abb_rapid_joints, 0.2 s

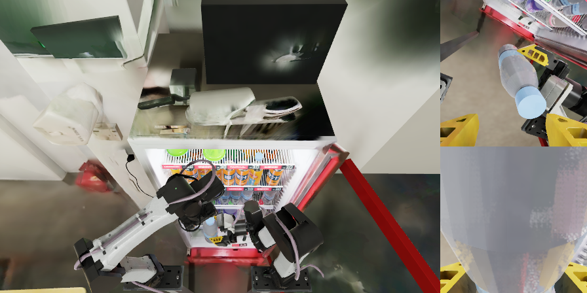R joints 28 97 9 55 -60 -29, 154 19 519, -4 97 -26, 100 5 1, 54. L joints -52 77 84 -88 -2 -82, 151 50 689, 12 -9 -99, 50 -85 14, 51. Camera -99 -22 1448, 57 1 -82, 1 -100 -1
T_ROB_R: MoveAbsJ [28.4,96.6,9.1,55.3,-60.0,-29.0], vmax, fine, tool0;
T_ROB_R: g_MoveTo 54.3;
T_ROB_L: MoveAbsJ [-51.7,77.3,83.9,-88.2,-2.0,-82.0], vmax, fine, tool0;
T_ROB_L: g_MoveTo 51.2;

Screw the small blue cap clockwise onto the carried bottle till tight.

T_ROB_R: g_MoveTo 13.3;
T_ROB_L: MoveAbsJ [-52.4,81.8,86.7,-89.8,-1.4,-90.3], vmax, fine, tool0;
T_ROB_L: g_MoveTo 50.6;
